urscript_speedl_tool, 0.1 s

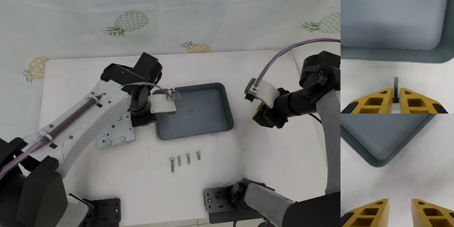R 285 557 186, -22 97 14, 57 1 82, 21. L -44 614 190, 16 99 1, 21 -2 -98, 6. Camera 702, 4 95 31, 100 -4 0

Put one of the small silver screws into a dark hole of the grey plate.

speedl(in_tool([0.000, 0.000, 0.000, 0.00, 0.00, 0.00]), a=5) # right
rq_move(199) # right
speedl(in_tool([-0.145, 0.002, -0.007, -0.05, -0.73, 0.50]), a=5) # left
rq_move(255) # left
